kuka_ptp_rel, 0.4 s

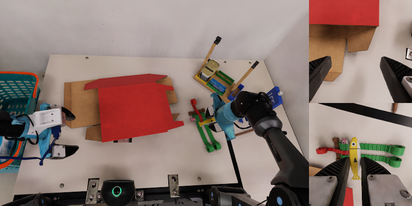R joints -8 77 -48 6 54 66, 264 -299 76, 20 5 -98, -95 -25 -21, 21. L joints 15 75 -39 -42 66 117, 221 200 89, 16 -59 -79, -98 -19 -5, 92. Camera 2 -1 711, 47 -12 -88, -5 -99 10

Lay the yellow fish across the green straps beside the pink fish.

R: PTP_REL {A1 -1.65, A2 0.30, A3 9.61, A4 6.16, A5 -15.34, A6 -6.78}
R: GRIP(0.0)
L: GRIP(92.2)
